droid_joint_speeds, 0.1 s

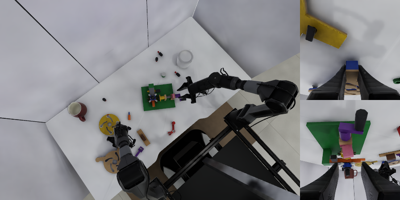R joints 15 92 -40 70 32 76, 300 -128 125, 32 59 -74, -86 52 4, 36. L joints -11 117 -61 25 56 27, 293 325 20, -20 38 -90, -83 -56 -6, 18. Camera 240 140 1022, 15 -12 -98, -63 -78 0

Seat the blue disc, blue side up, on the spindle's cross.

[-0.06, 0.05, -0.42, 0.29, 0.84, 0.11, 0.64, 0.00, -0.19, -0.07, 0.08, -0.04, 0.07, 0.97]
